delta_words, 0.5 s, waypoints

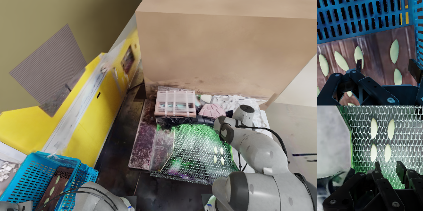R 416 961 429, -1 100 -8, -98 0 18, 32. L -796 1152 41, -1 100 -4, -93 1 36, 78. Camera 1129, -2 79 62, 100 3 0

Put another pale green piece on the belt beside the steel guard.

R tipaway 0 L left 6 down 35 near 1 tipnear 2 tipleft 1 open 1
